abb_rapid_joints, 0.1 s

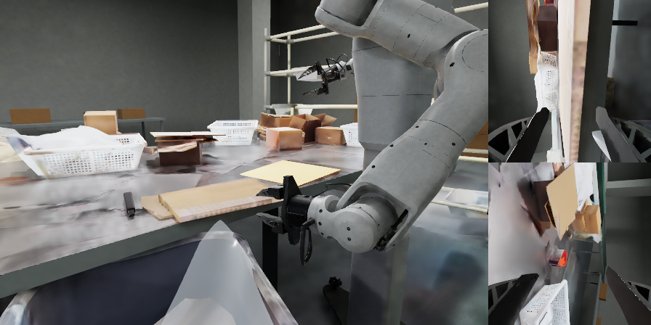R joints -81 -9 77 -108 -11 -26 19, 498 -223 333, 67 66 -34, 24 24 94, 71. L joints 147 -98 -126 -85 97 -33 58, 98 368 25, 99 9 -13, -13 -1 -99, 49. Camera -381 778 266, 78 -59 -21, -61 -80 -2
T_ROB_R: MoveAbsJ [-80.6,-8.8,77.0,-107.7,-11.3,-25.5,18.5], vmax, fine, tool0;
T_ROB_R: g_MoveTo 71.2;
T_ROB_L: MoveAbsJ [147.0,-97.6,-125.6,-84.6,97.3,-32.5,58.1], vmax, fine, tool0;
T_ROB_L: g_MoveTo 49.1;

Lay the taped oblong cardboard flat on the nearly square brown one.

T_ROB_R: g_MoveTo 71.9;
T_ROB_L: MoveAbsJ [141.2,-94.6,-123.7,-75.1,99.3,-29.8,66.9], vmax, fine, tool0;
T_ROB_L: g_MoveTo 49.6;
